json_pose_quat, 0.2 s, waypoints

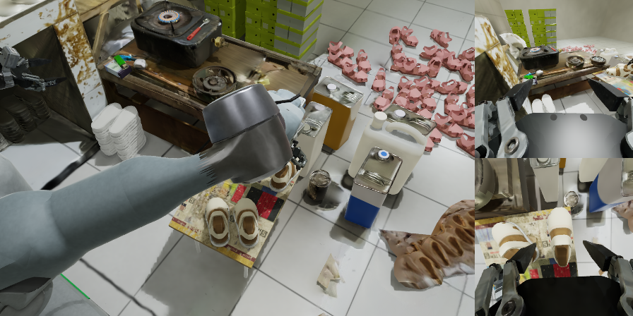R 627 -313 83, 27 2 -96, 4 -100 -1, 91. L 418 335 276, 93 -24 -28, -26 -97 -2, 101. Camera 5 -572 927, 52 35 -78, 56 -83 0
{"right": {"position": [0.627, -0.313, 0.083], "rotation": [0.009, -0.990, -0.017, -0.139], "gripper": 0.091}, "left": {"position": [0.418, 0.335, 0.276], "rotation": [0.070, 0.794, -0.111, 0.594], "gripper": 0.101}}

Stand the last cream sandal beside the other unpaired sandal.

{"right": {"position": [0.633, -0.317, 0.065], "rotation": [0.003, -0.990, -0.019, -0.140]}}
